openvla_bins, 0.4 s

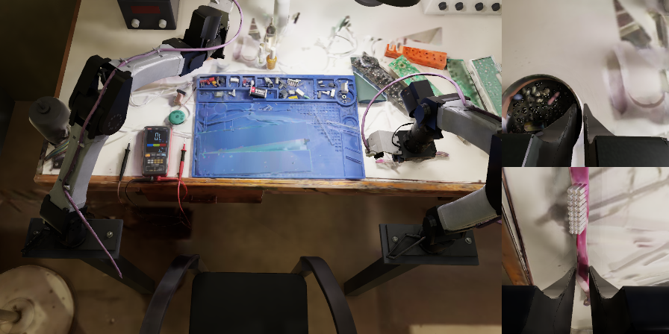R 428 -23 1093, 0 41 91, -8 -91 40, 13. L -89 -354 1191, 26 -54 80, 93 35 -7, 7. Camera 1006, 1 -40 -92

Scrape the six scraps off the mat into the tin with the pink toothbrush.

128 126 128 130 129 128 0 128 129 131 127 128 128 0
